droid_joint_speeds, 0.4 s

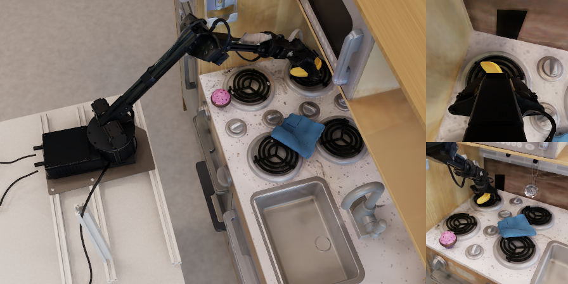R joints 18 56 -20 0 19 1, 503 158 40, 55 16 -82, 29 -96 0, 42. Camera 81 -606 1148, 11 48 -87, 98 -22 0

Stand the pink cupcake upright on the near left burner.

[0.00, -0.26, 0.29, 0.00, -0.02, 0.00, 0.14]
